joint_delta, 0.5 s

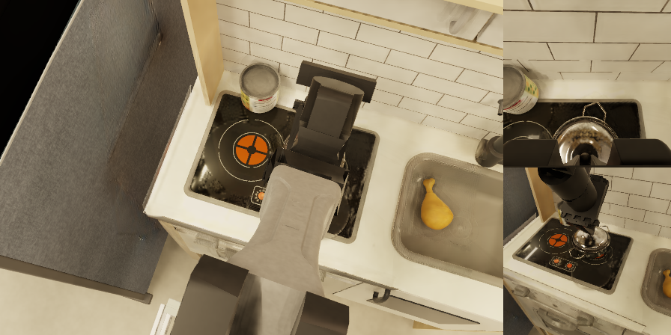R joints -2 105 55 -1 -1 -2, 408 -15 132, 63 0 -78, 0 -100 0, 11. Camera 149 -3 819, 29 10 -95, 30 -96 -1

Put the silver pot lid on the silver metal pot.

R500500500500500501518
